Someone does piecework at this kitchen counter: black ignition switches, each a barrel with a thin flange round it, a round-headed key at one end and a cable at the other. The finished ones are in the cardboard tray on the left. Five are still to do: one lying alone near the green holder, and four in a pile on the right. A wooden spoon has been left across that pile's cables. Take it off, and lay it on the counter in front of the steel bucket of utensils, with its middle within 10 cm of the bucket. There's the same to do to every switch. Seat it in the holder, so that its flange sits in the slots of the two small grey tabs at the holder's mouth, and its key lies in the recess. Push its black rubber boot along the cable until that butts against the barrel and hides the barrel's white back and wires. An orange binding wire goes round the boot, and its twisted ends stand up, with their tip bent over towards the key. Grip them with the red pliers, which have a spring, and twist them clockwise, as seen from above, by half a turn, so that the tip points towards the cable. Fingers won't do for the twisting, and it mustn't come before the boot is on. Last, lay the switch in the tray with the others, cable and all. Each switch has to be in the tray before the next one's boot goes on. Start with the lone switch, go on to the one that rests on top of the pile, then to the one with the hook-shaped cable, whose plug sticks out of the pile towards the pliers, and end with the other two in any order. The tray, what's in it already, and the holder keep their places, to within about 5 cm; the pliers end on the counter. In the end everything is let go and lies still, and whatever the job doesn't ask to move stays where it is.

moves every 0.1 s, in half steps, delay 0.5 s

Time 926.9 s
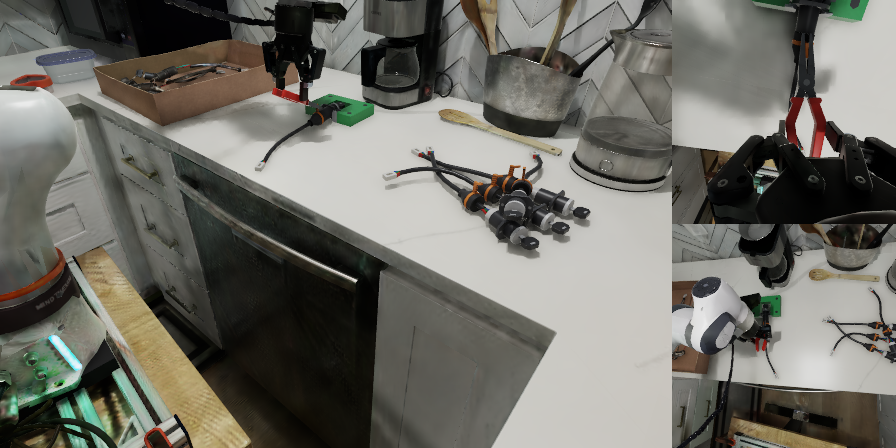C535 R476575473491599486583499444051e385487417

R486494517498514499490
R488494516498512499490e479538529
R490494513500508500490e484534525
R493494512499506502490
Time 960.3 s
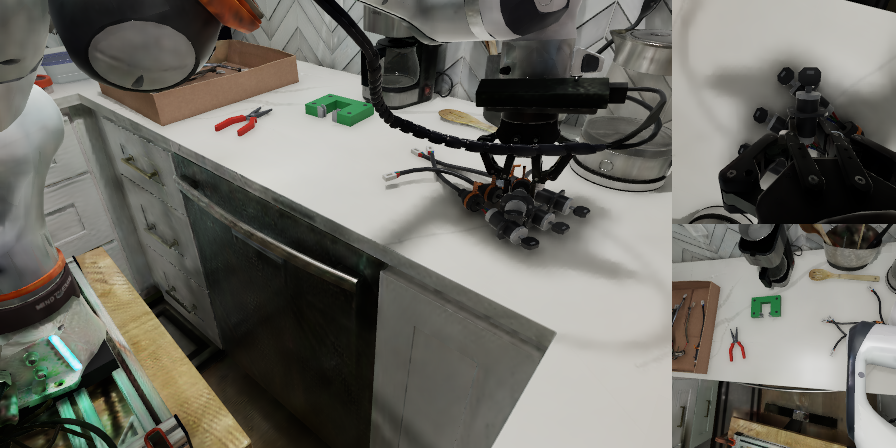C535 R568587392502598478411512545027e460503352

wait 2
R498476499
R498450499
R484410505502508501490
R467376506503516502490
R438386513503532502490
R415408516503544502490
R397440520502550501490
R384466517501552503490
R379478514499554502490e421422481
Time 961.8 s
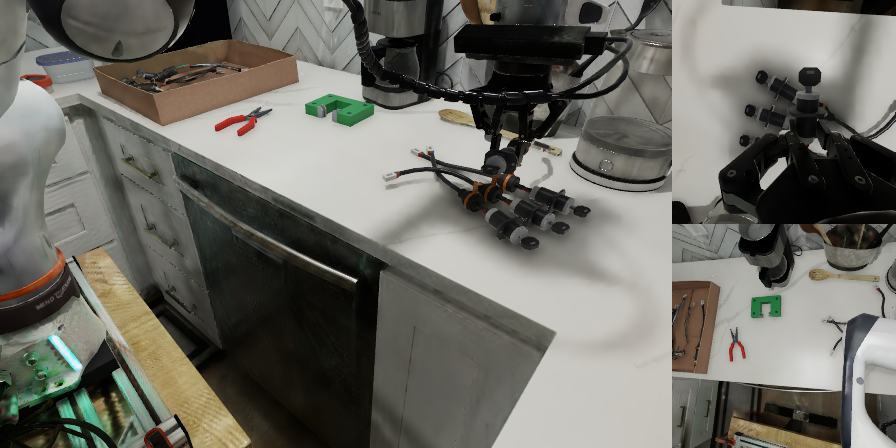C535 R558572399497599487426506567027e454495350

R381496507496558495490
R382500505494558494490
R384504501492558493490
R390508500490560494490e367422572
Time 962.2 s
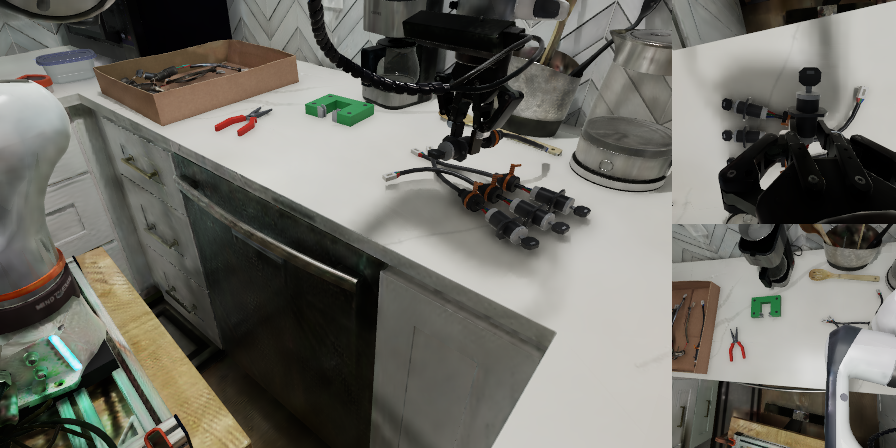C535 R544570405494600494447502585027e445487347

R395516498488560493490e377436568
R405524501487562495490
R414532506490562497490
R423538514491562500490
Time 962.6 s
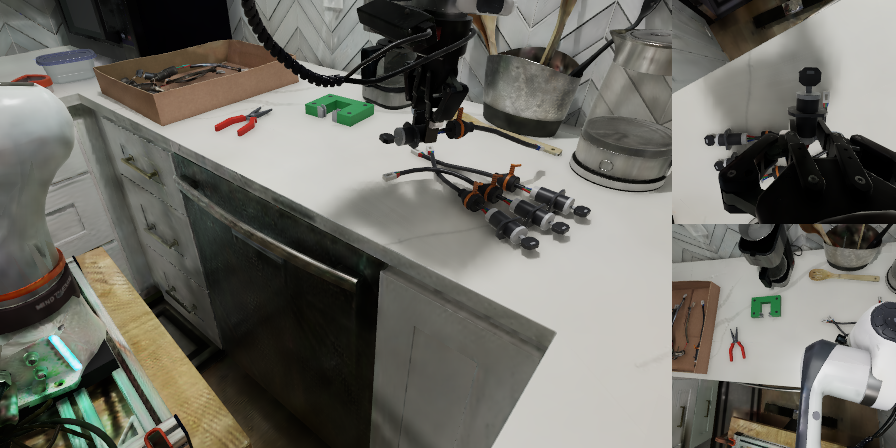C535 R529567412494600502472496596027e432478348

R429538524496560500490
R438536532497560501490
R444534537497560501490
R451534541498558503490
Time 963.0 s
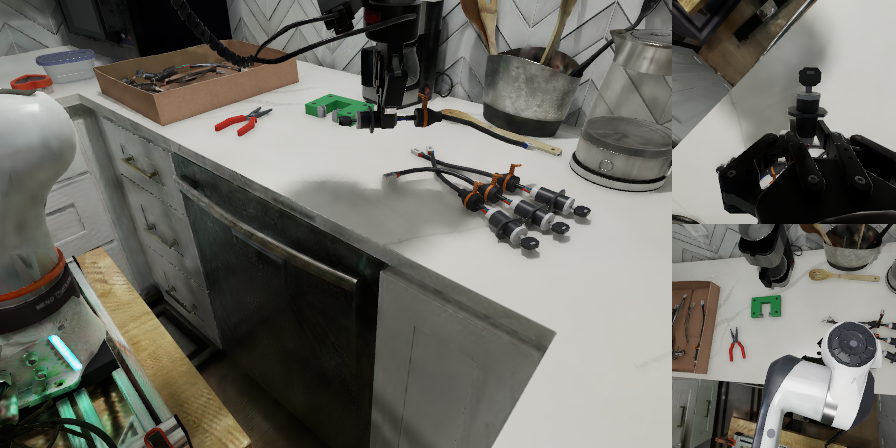C535 R514565417499600501504499600027e417471351

R457534544498558503490
R466538548497560505490
R472540549494560506490
R479542553492562507490
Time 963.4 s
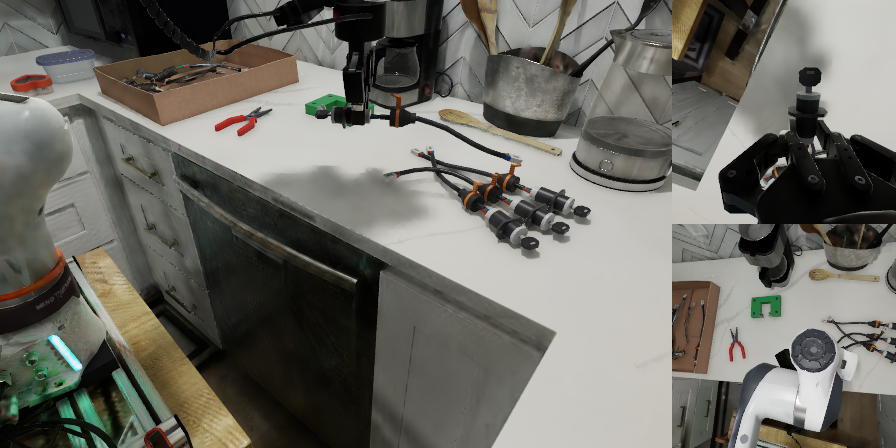C535 R507565424501600502529498596027e413469352

R485540556492562507490
R492538560491562504490
R493536561491560504490
R495536562491560504490
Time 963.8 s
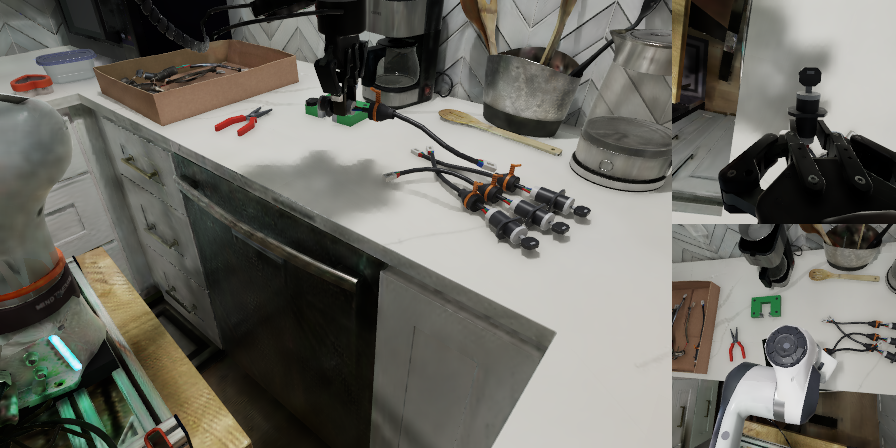C535 R502565434502600505554495584027e412469356

R496536560491560504490
R496536560489562503490
R497536558489562503490
R496536560489562503490
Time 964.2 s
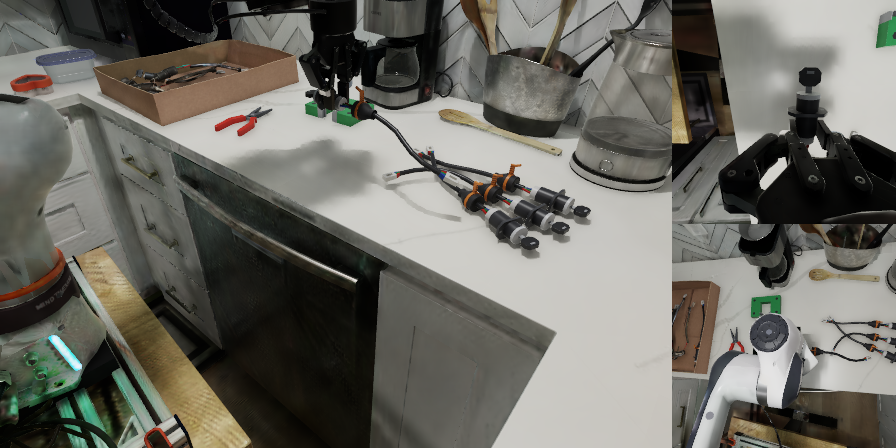C535 R499567444501600505576496565027e410468366

R495534557490562506490
R494534556490562506490
R494534556490560506490e493532597
R494534556490560506490e496534592
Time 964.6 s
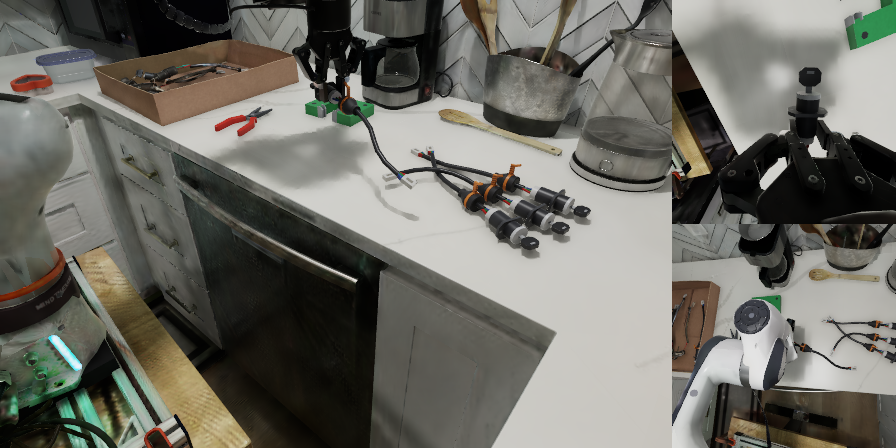C535 R497568456502600505591496541027e409469377

R494534556489562507490
R496536553491562508490
R497536554491562508490
R499538555490562506490
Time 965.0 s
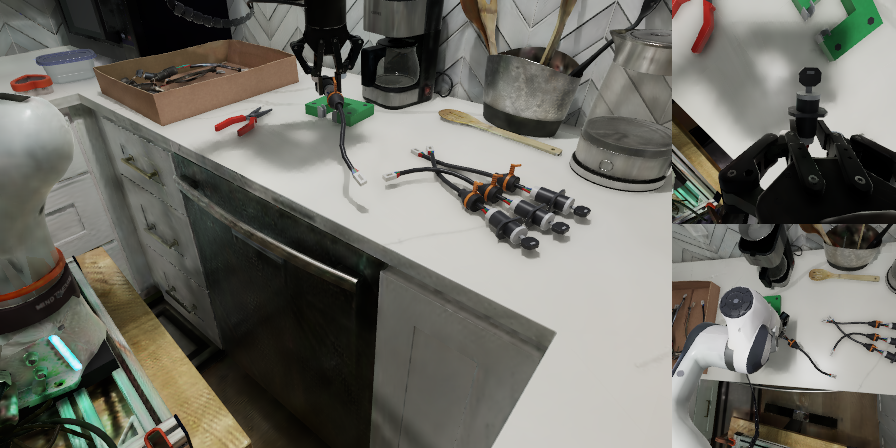C535 R496568467503600505599497513027e407471388

R498538556490562506490
R498540556490562506490
R497540558492562507490
R501552551492554507490
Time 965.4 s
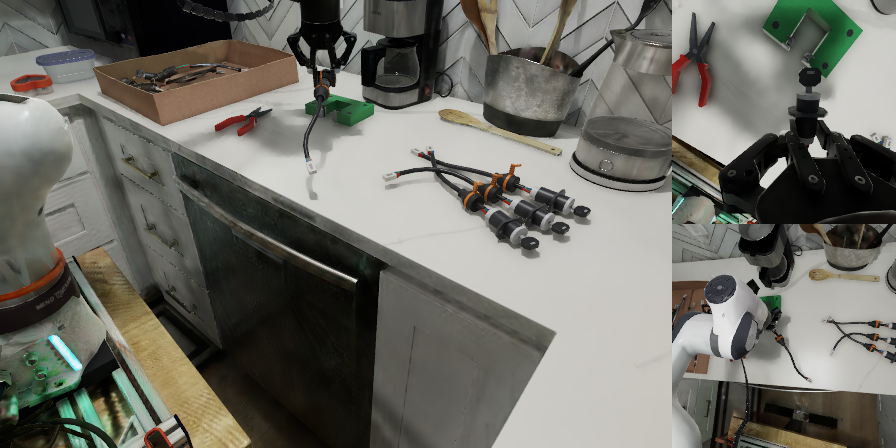C535 R493569479503600505599498485027e406475397

R505560540492546507490e489568593
R509566528492538507490e487570589
R513562514491528504490
R514558503490520501490
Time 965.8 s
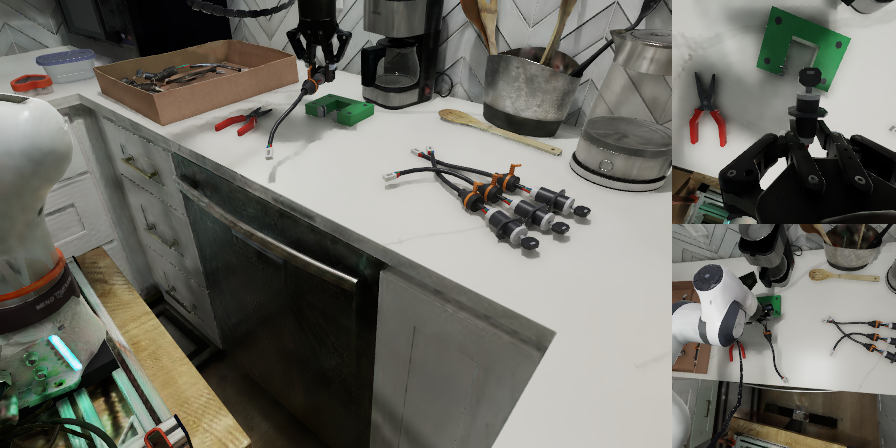C535 R491569489503600504590499457027e405479406

R512552495490514501490
R511546488492510502490e478548554
R511544485494508503490e475550552
R511542485492506502490
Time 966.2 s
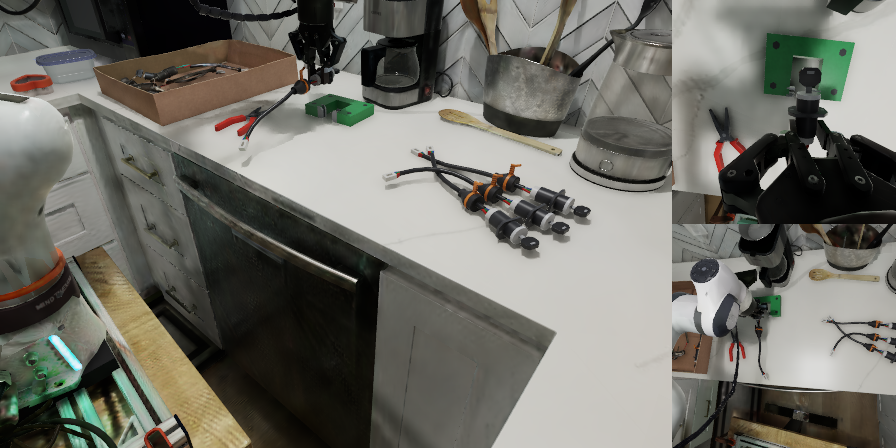C535 R490574497501600504581502441027e403485414

R512544486493502501490
R512544486493500501490
R512536484495500502490e483542539
R513528482e486536533
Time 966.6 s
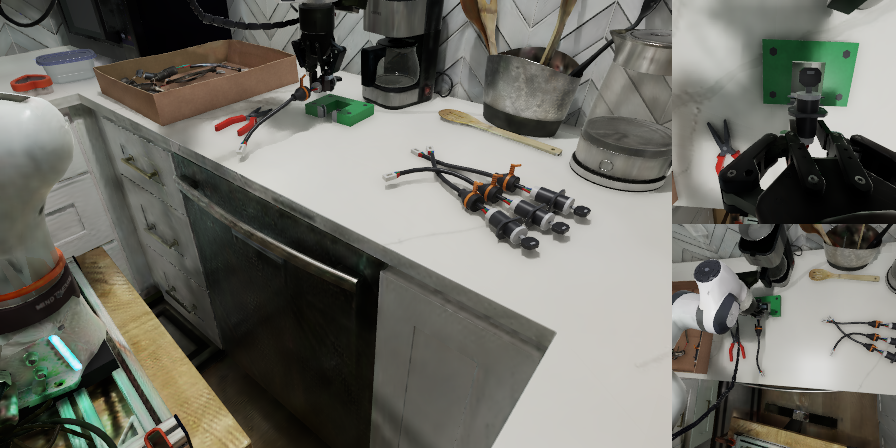C535 R491578498501600503578501437027e402489419

R513524482
R510522483495500502490
R508520482494500503490
R508520482494500503490
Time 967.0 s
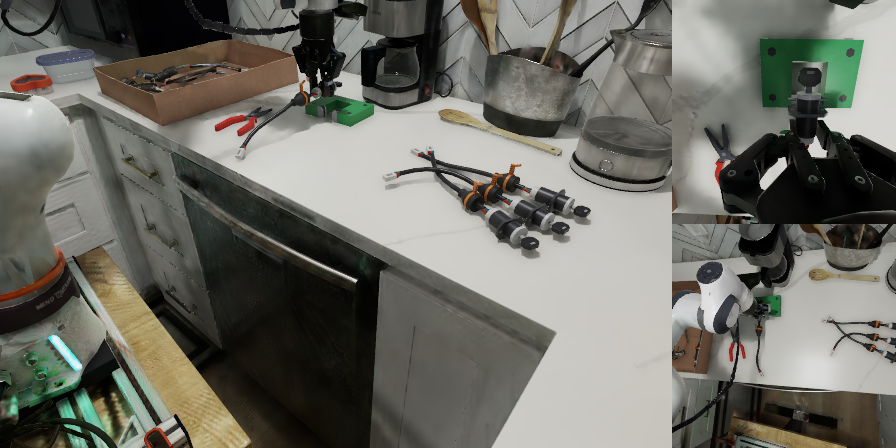C535 R491581499501600502577500436027e400492423

R509518484
R508514491
R505508496
hold
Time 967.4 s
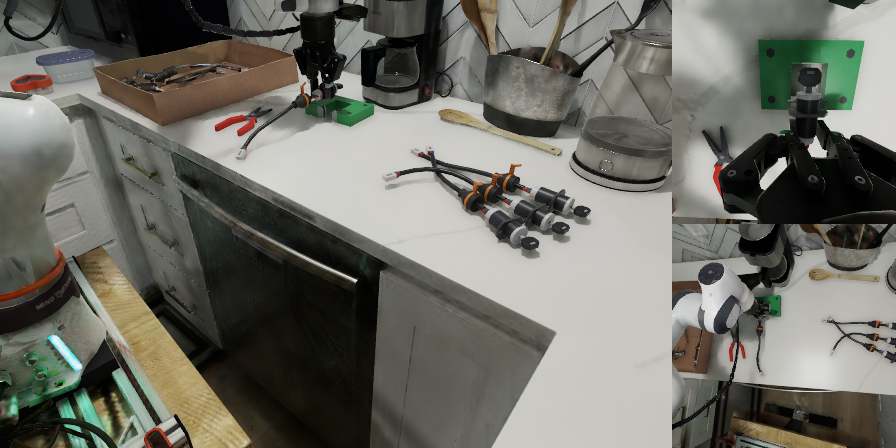C535 R491582499501600502577500436027e398494424

hold
R497494501
R498496499
hold
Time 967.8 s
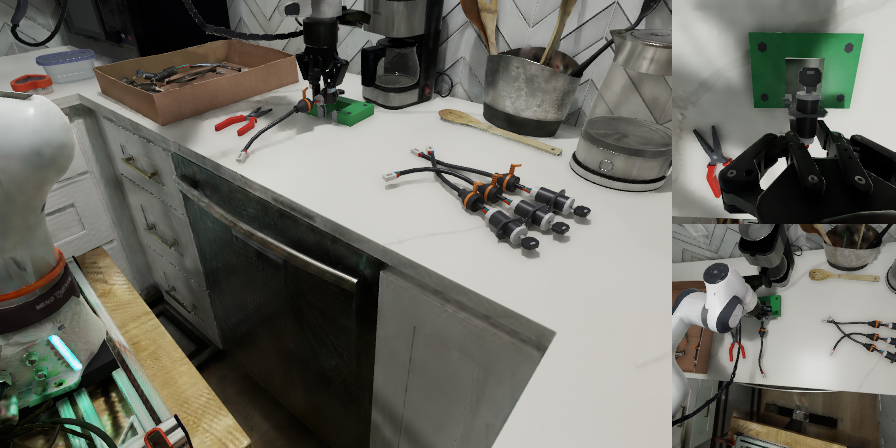C535 R492585497501600499577499436027e398496426

hold
hold
hold
hold
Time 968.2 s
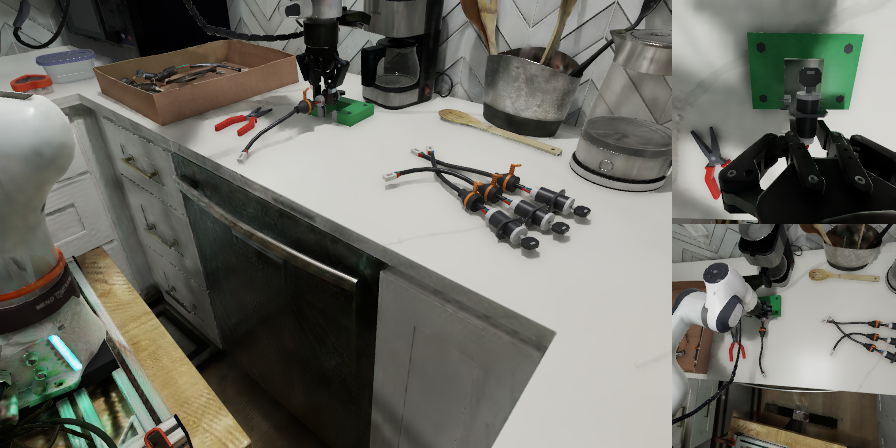C535 R492584497501600499577499436027e398497427

hold
hold
hold
hold
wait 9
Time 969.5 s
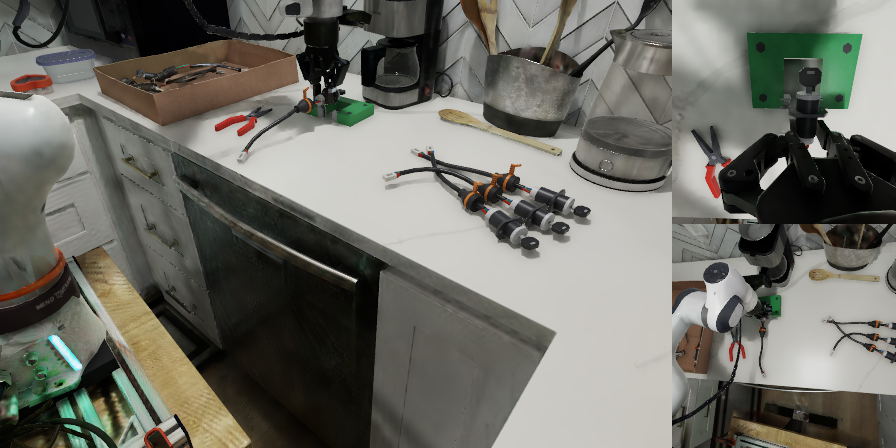C535 R492584496501600499577499436027e398497426

hold
hold
hold
R501508503500498500490
R502516504502496501490
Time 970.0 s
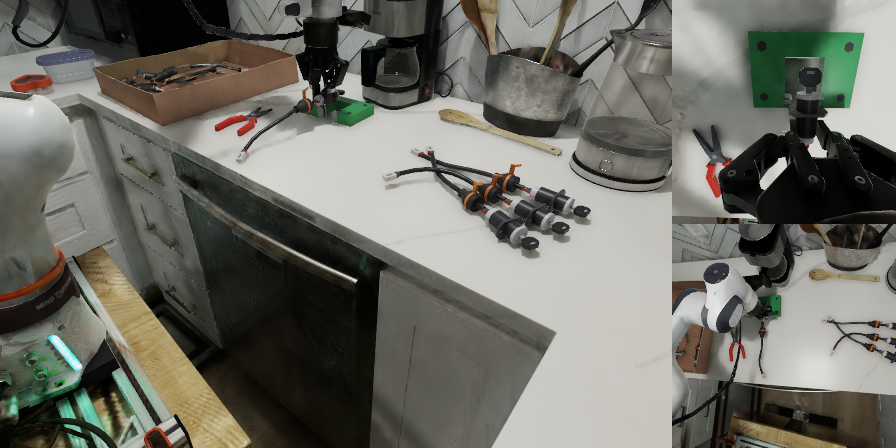C535 R492584497500600499577500436027e398496426

R502522504
R507526504e488526521
R509526505e484530523
R511528504
R513530501497498494490
R513530501497498494490
R513532498497498494490e475544532
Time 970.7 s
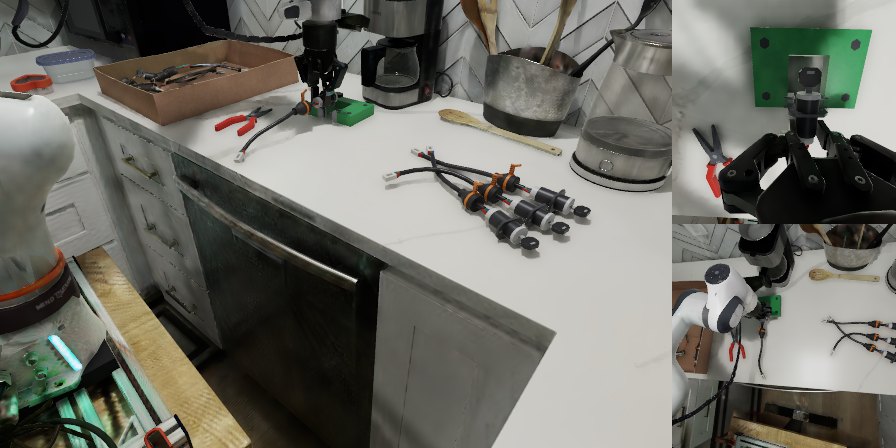C535 R491586497498600500577501437027e398497427

R512534495495498493490e474546534
R510532494495498493490
R506532497495496493490
R504532498496496495490
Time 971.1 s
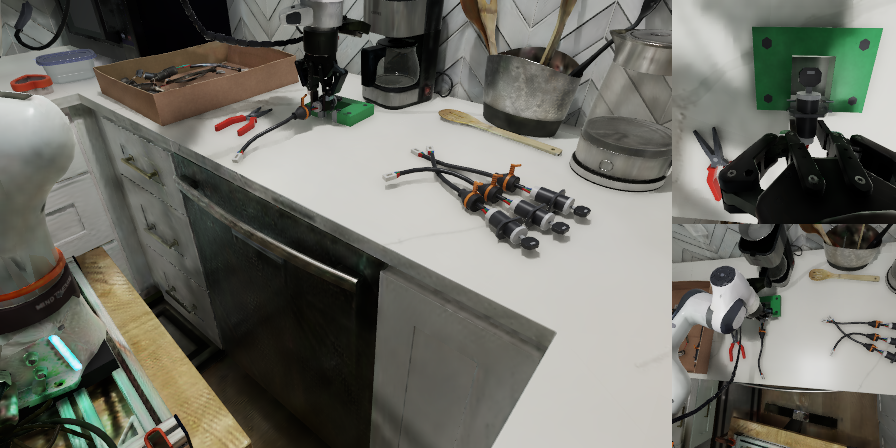C535 R491589498497600502577504437027e398498428

R504526498496498495490e475542527
R504520498496498495490e476538526
R504516498496498495490
R504510498496498495490
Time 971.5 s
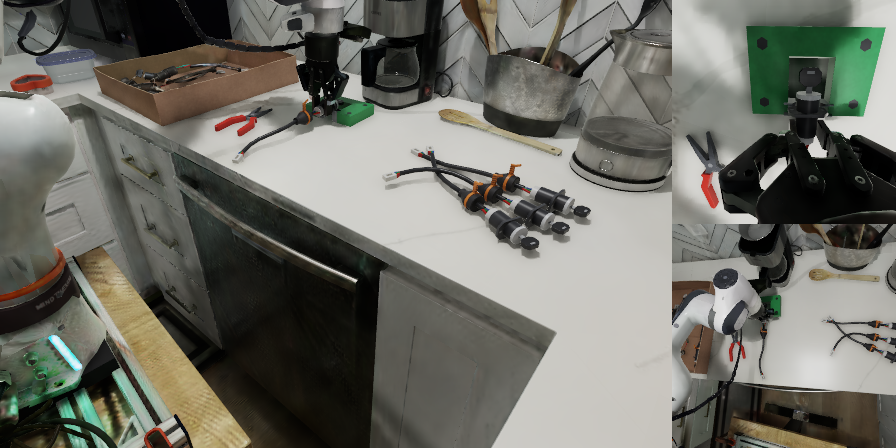C535 R491592497498600502577503437027e397501430

R504508498496498495490
R504506498
R504506498
R504504498
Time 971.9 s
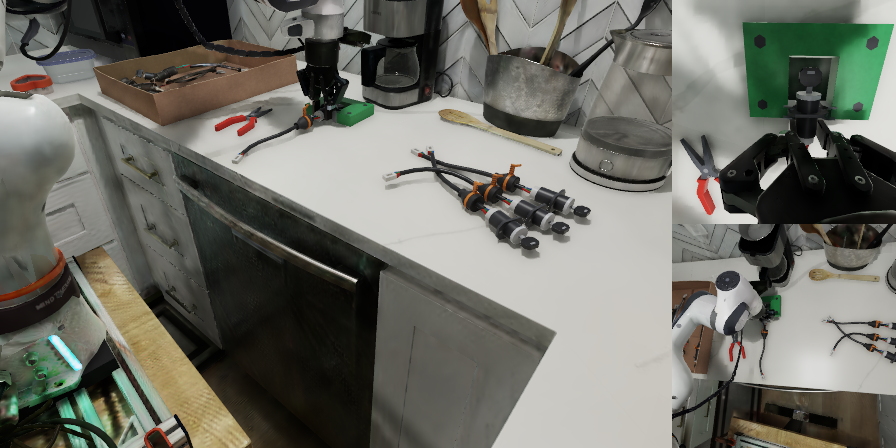C535 R491594497498600502577503437027e395503431

R504504498
R503504499
R503504499
R503504499
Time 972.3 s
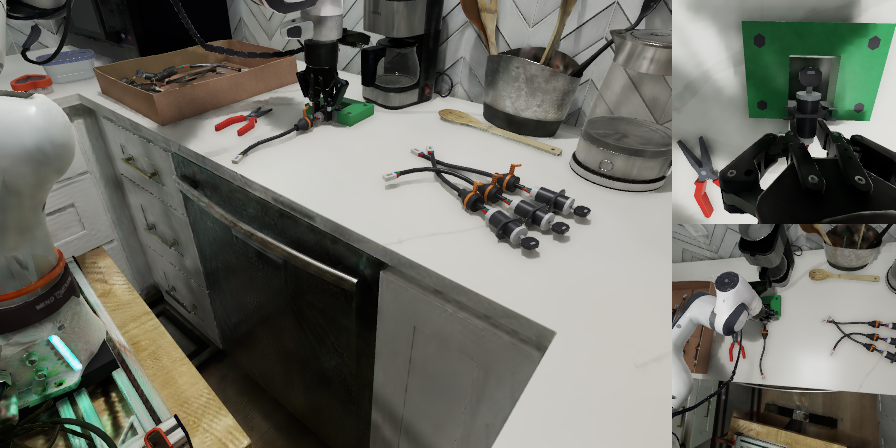C535 R491595497499600501578501437027e394505433

R503504499
R503504499
R503504499
R503504499
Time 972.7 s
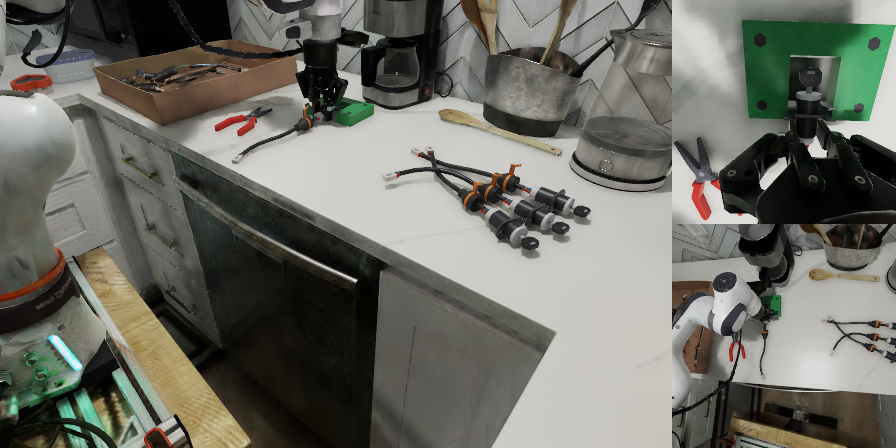C535 R492595497501600500578500437027e393506433

R503504499
R503504499
R503504499
R501498498500500500519
R498494499500500500519
R498494499500500500519
R499490502503500499512
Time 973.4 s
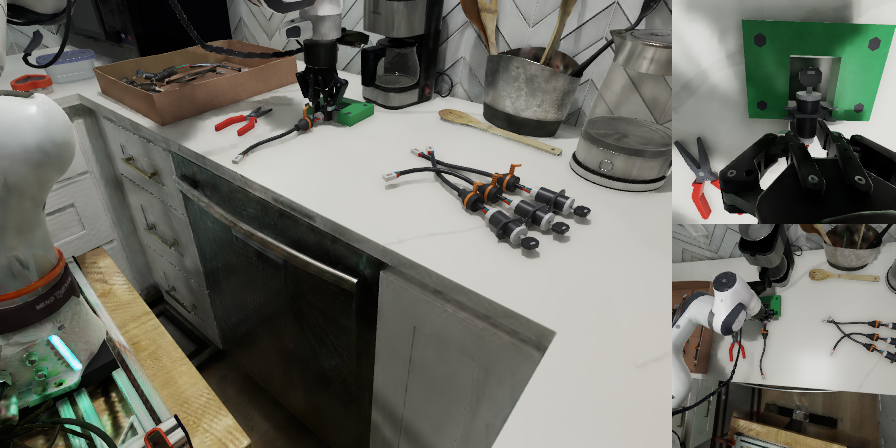C535 R492595497500600500578500438027e393506433

R484478488e472492496
R469468473503502499500e452480487
R457474458
R445484451
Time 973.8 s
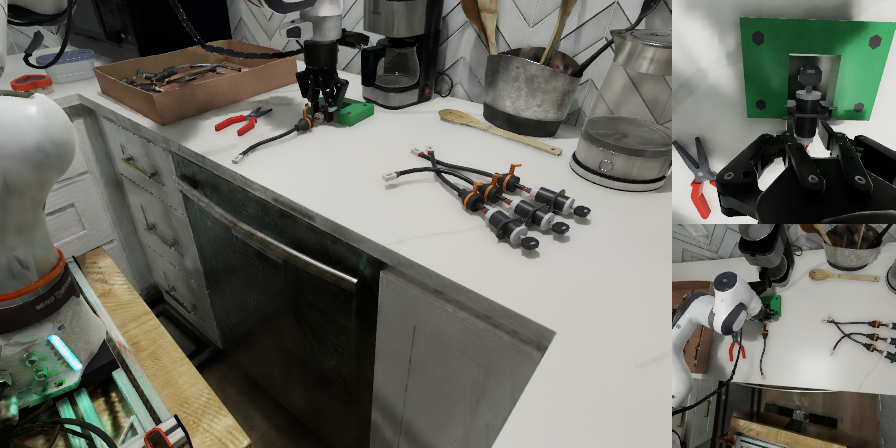C535 R492596496500600499578499437044e393507434

R442498451
R446508453505500498500
R464504470508500498500
R477496484510500499500e467478481
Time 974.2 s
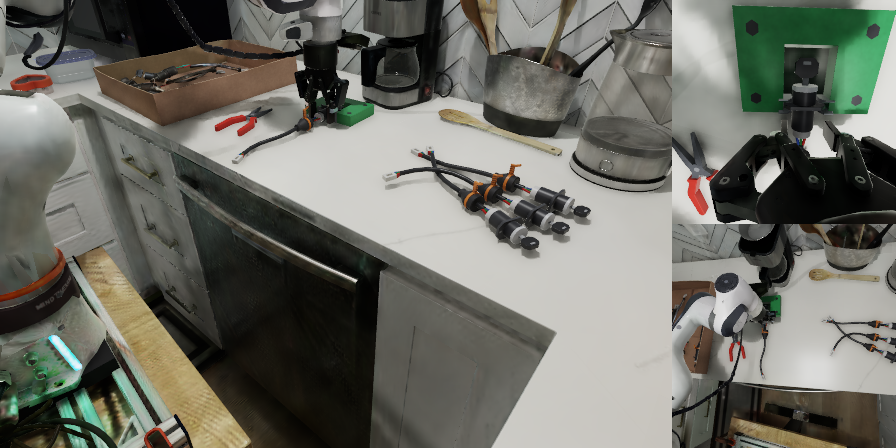C535 R490594493500600498578499437046e390506433

R486488497510502499500e480480482
R493484501510502499500
R495484504508500498500
R494484506508500498500
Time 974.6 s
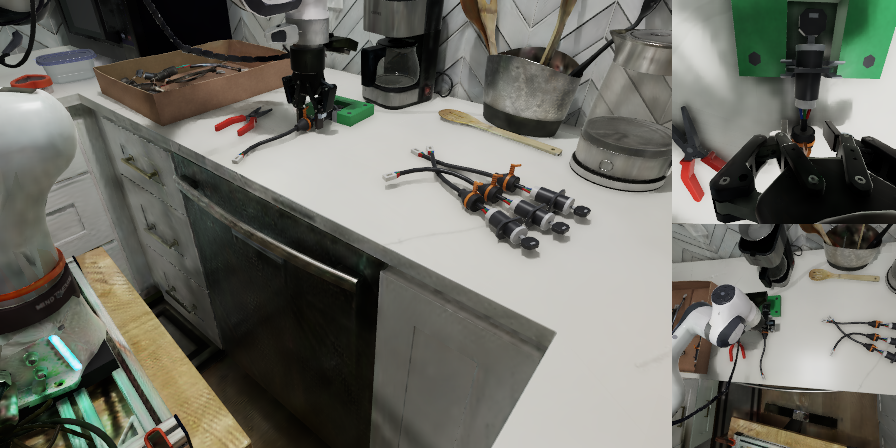C535 R483597485500600495578497437046e382505432

R492486507507500499460
R491490504506500501460
R494494503504500500460
R497496501503500502467
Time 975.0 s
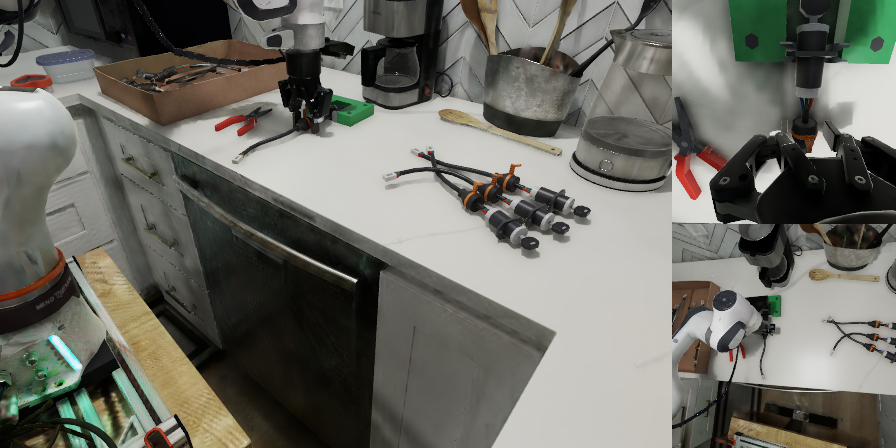C535 R483597484500600497577498437046e380505431

R497498501502500501469
R497498501499500502469
R500500500499500502469
hold
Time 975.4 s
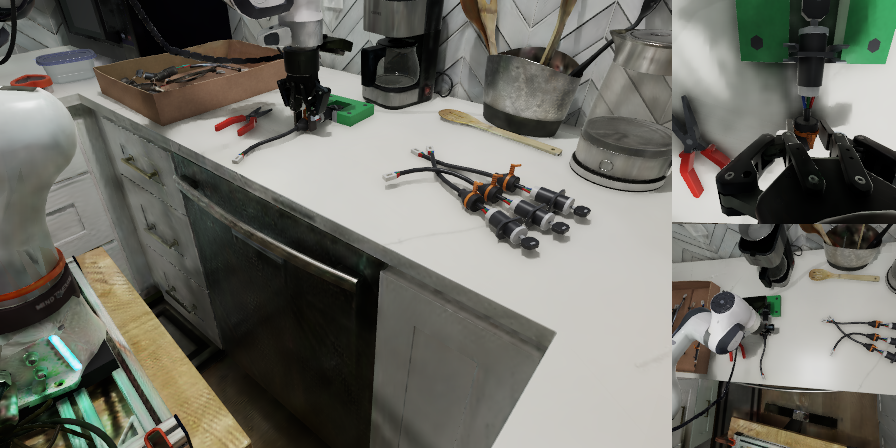C535 R482595485501600500577499437032e379503430

hold
hold
hold
R501512503
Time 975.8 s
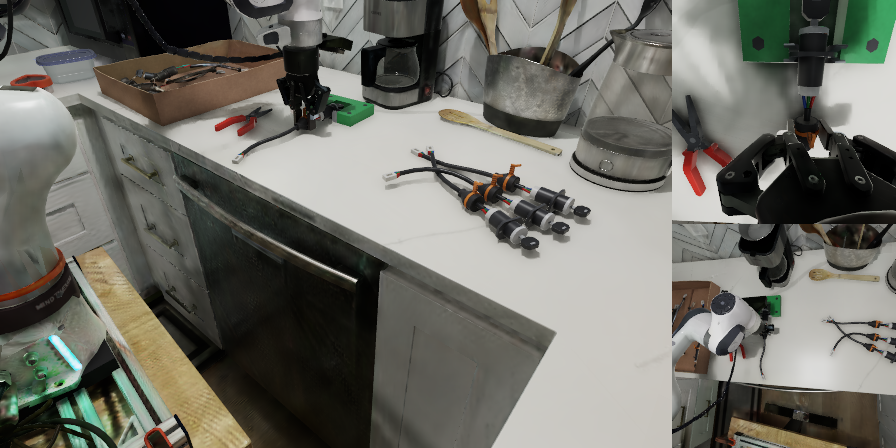C535 R482595485501600500577500436032e379502430

R502522504
R512522516
R521522528
R531520538
R540522548e539548533
R536522546e530550533
R538524547
R540526548497500494490
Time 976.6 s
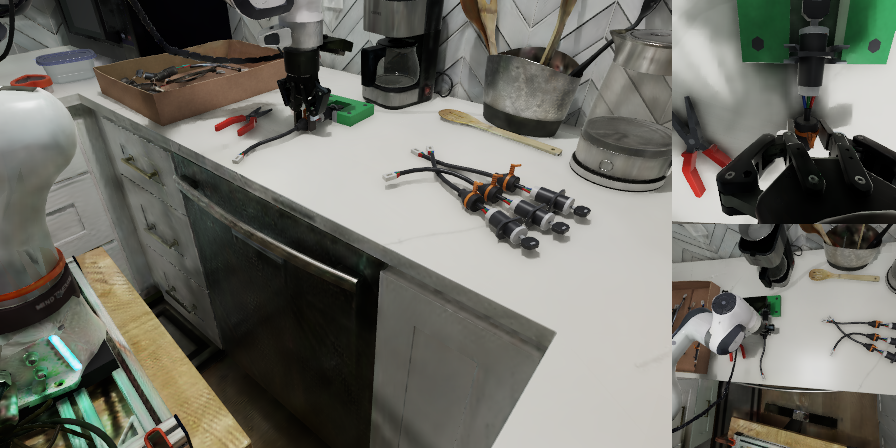C535 R482595485500600500577501436032e381503430

R540526548498500492490
R534526542498502492490
R532526541497502494490
R531528538498504495490
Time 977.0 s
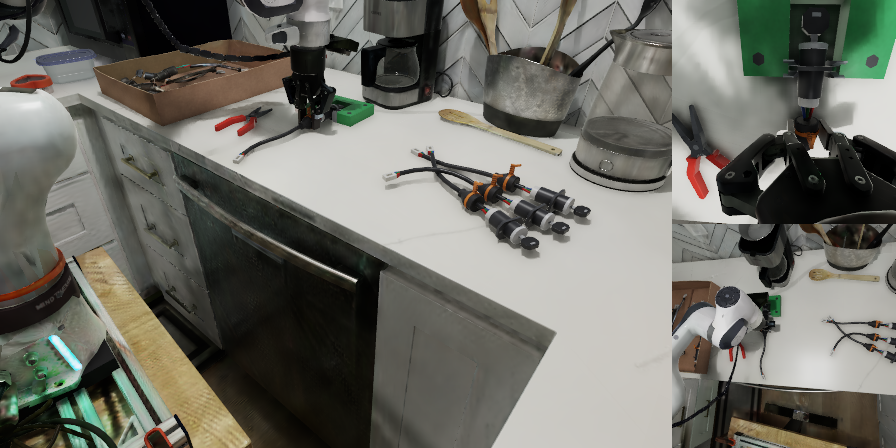C535 R485595488497600501577503437032e385504432

R532528541498504495490e518562533
R532530541498504495490e518564533
R531530538497504494490
R526530531495504493490
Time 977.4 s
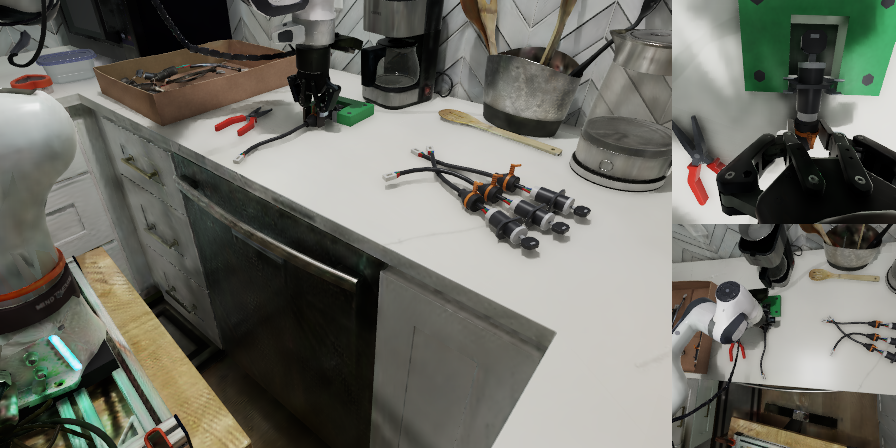C535 R487595491498600501578502438032e387506433

R526530531496504491490
R526530531499504490490
R526530531499504490490
R526530531499504490490
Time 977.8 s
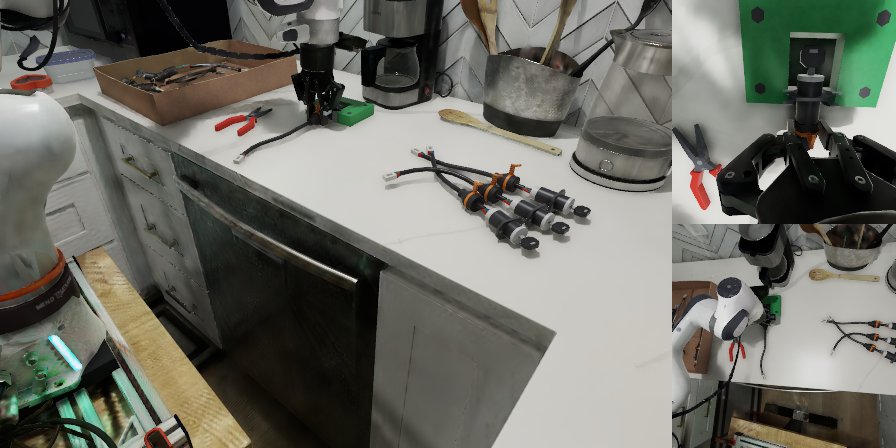C535 R489595493496600501578504438032e389508434

R526530531499504490490
R526530531499504490490
R526530531499504490490
R526530531499504490490
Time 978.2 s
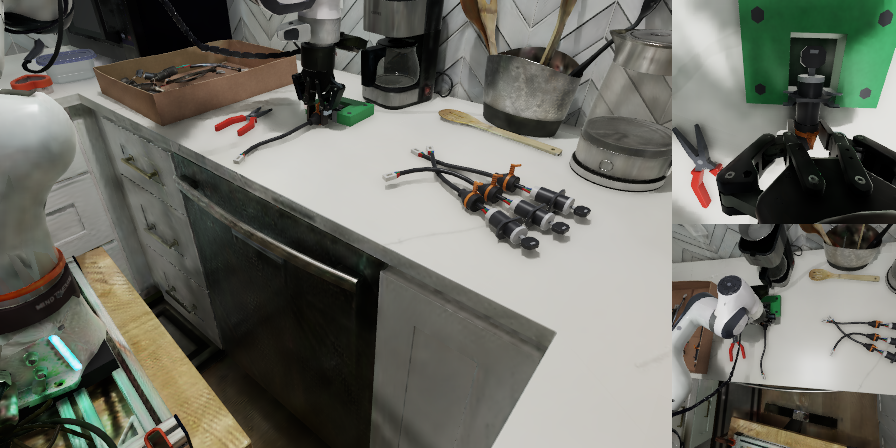C535 R489595493496600500578503438032e389509435

R526530531499504490490
R513514514499504490490
R498500499499504490490
R498500499499504490521
R501500498499504490521
R502504501498502492521
R504508500497502494513
R506486497497504494505e482524511
R509460496497504494500e484514507
R484430500500500491500
R459408507505496491500
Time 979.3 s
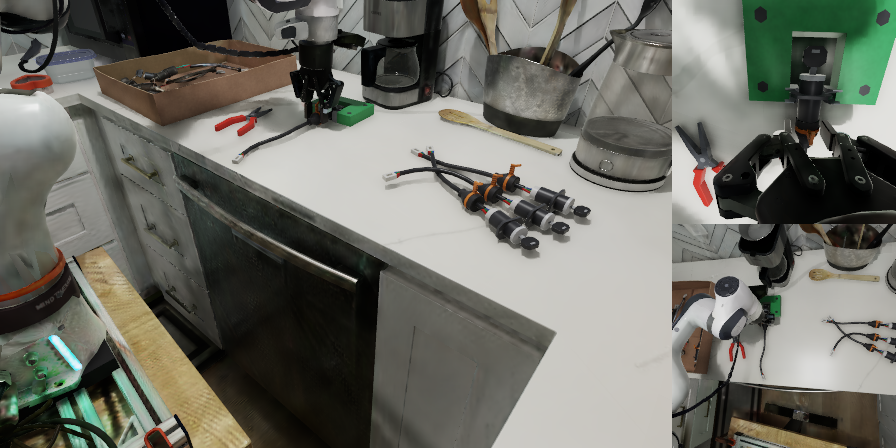C535 R488594494497600501578503438047e388509435

R427432512510492490532
R405464510513488489532
R394494509516486488528
R426508502513488489519
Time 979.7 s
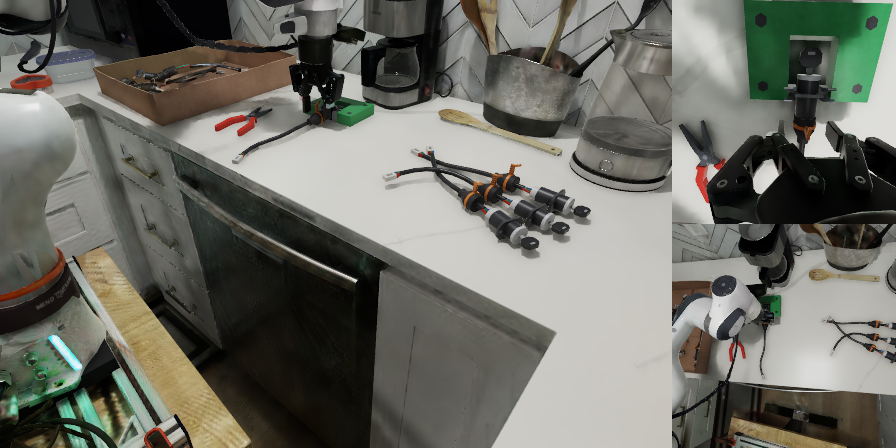C535 R488587494501600502578501437052e383507433

R428512501516488488510
R430508502519488488500
R422504504521486487500
R439500502516490488500
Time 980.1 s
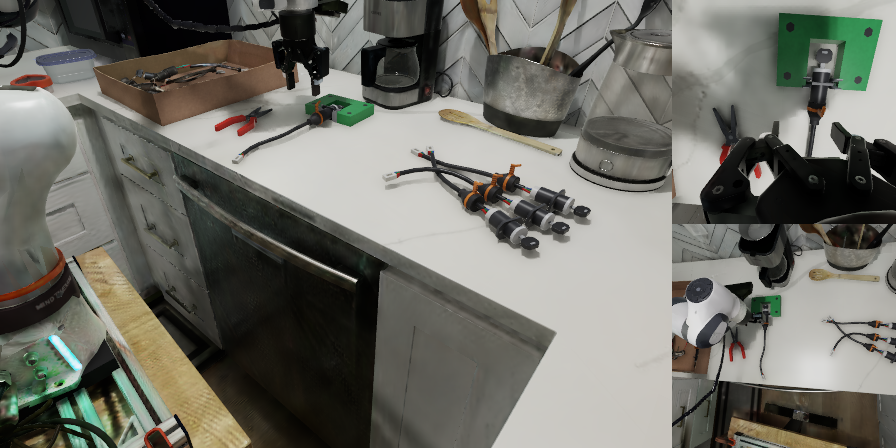C535 R477579496505600507581500441073e374505430

R435500505516490488500
R432502507519488488500
R423502510521486487500
R433526508519488488500
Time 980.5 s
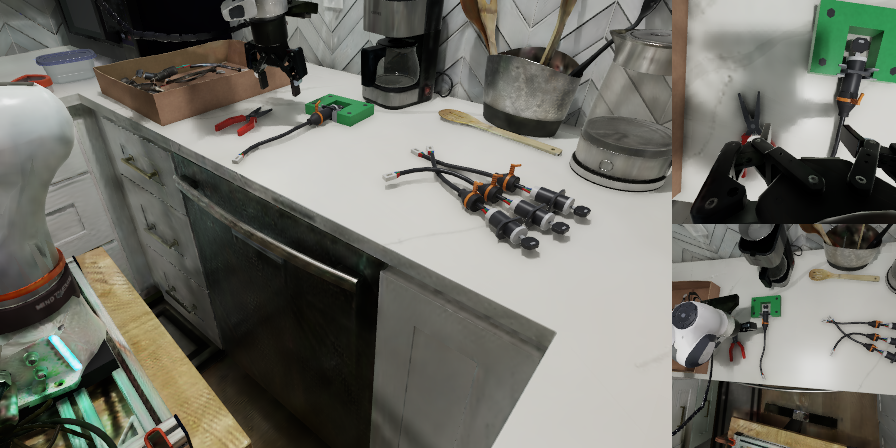C535 R464582498510598516585500447083e359503423

R449548508514490487500
R477542503509494489500
R501550503506498490500
R513548505503498490500
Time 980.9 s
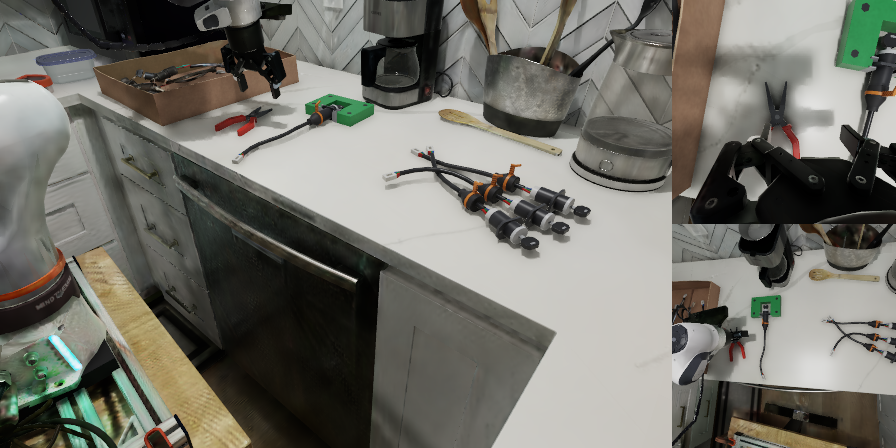C535 R454583499512596524587501451083e350503417

R517538507502500492500
R513530498502500492500e498512508
R509520492502500492500e494506499
R503514486503498495500
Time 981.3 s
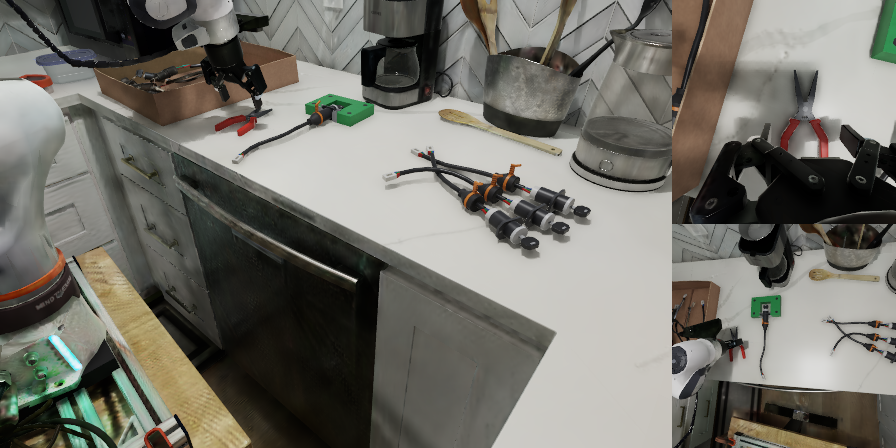C535 R446590500513595529589502455083e344503412

R500508491503498495500
R497502494503498495500
R494498494503498495500
R495496493505498496500
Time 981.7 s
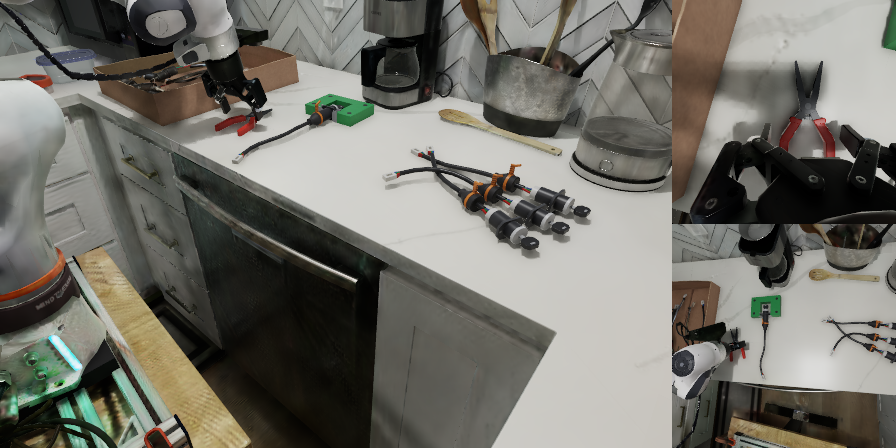C535 R446596498514595529589501454083e343505413

R494494490505498496500
R495492488505498496500
R496490491505498496500
R499488497505498496500
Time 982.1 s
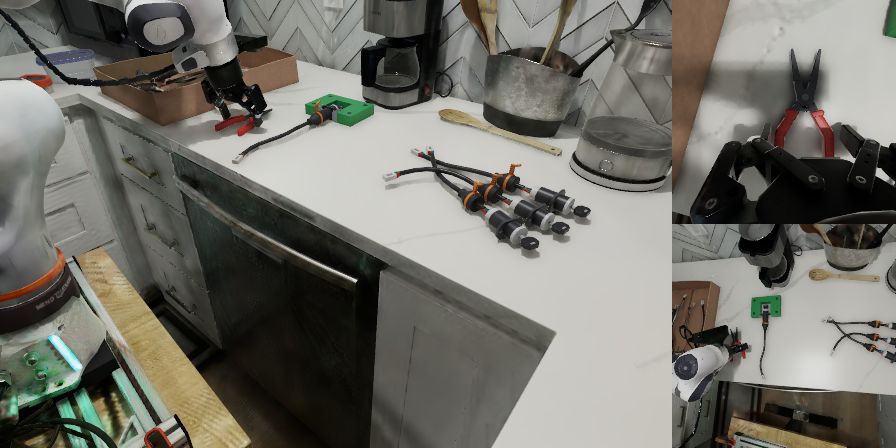C535 R445598495514595529589500455083e342505412

R501486503505498496500
R504484505506498497500
R505484507506500497500
R505484507505500498500
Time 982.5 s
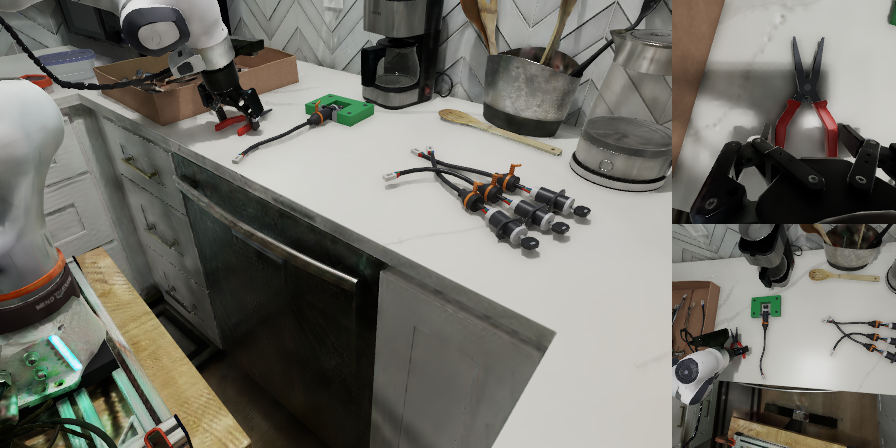C535 R444599493515595528589500455083e341505410

R505484507
R503486506
R502492505
R501496503
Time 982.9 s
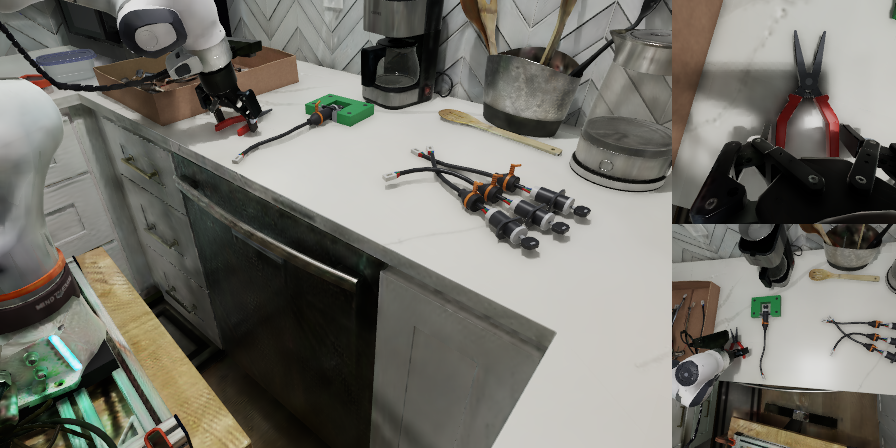C535 R443599492515595529589500455083e340505409

hold
hold
hold
R499500502500500500478
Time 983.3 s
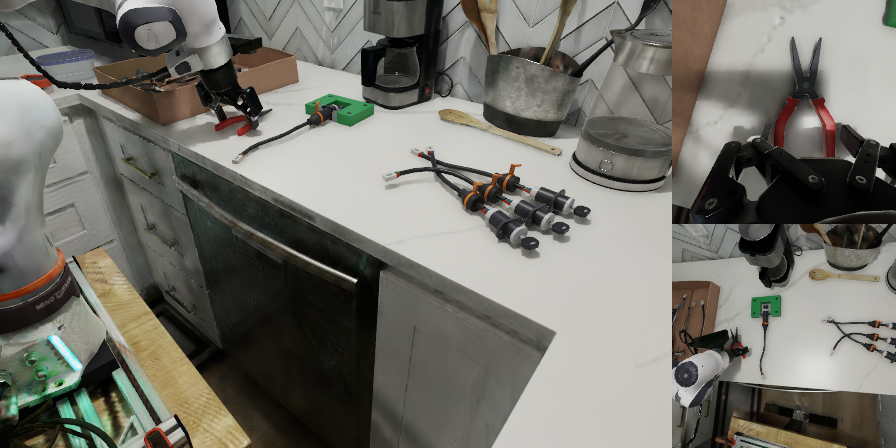C535 R444597493516594530589500455083e340504409

R499500502500500500478
R500500500500500500482
R498502499500500500491
R498506499
R498506499
